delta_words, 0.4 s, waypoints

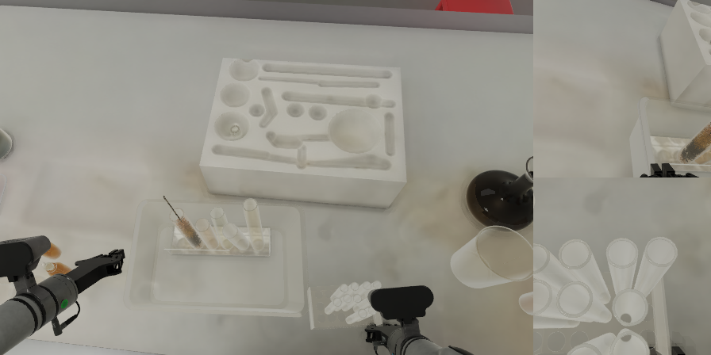R 217 835 57, -1 97 26, 100 0 5, 21. L -309 704 181, 20 78 59, 97 -22 -4, 5. Camera 860, -2 90 44, 100 2 0

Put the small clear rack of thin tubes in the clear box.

R left 2 down 7 away 7 tipaway 0 open 1 L tipaway 0 close 1
